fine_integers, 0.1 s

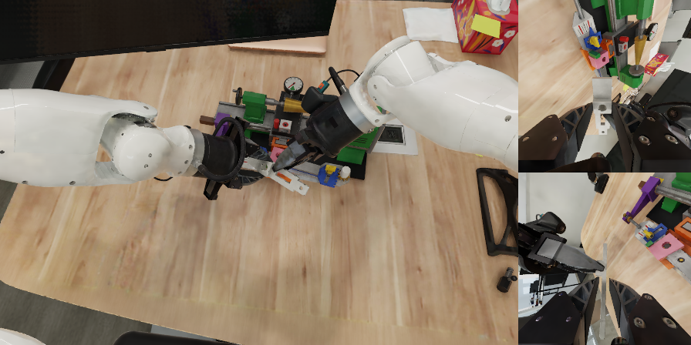R 400 -19 226, -33 68 -66, 50 -46 -73, 16. L 398 17 224, 32 -68 -66, 69 -31 66, 28. Camera 81 -15 802, 47 6 -88, 13 -99 0
39990,-1863,22638,-21486,-7903,1058,1579,39755,1743,22423,20330,10457,-393,2785

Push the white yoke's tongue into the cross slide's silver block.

40131,-2119,22908,-21488,-7904,1058,2130,39755,1742,22423,20340,10474,-374,0
